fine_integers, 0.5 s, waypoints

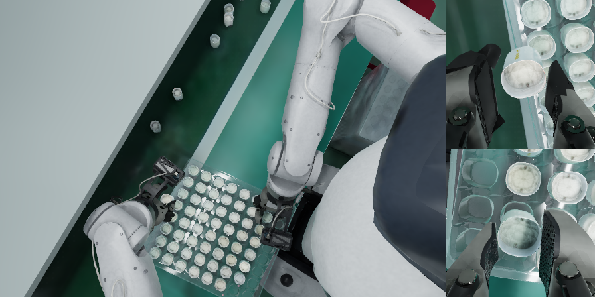R 156 64 90, -12 49 -86, 97 24 0, 28. L 407 148 130, -5 -35 -94, -99 13 0, 28. Camera 266 103 1011, 9 -16 -98, -88 -48 0
15594,6364,8998,-16640,-21184,-4513,2842,40659,14761,13016,18879,-21410,3373,2829

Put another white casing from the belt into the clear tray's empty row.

15481,6438,8390,-16634,-21318,-4842,0,40759,14949,13013,18942,-21455,3336,0
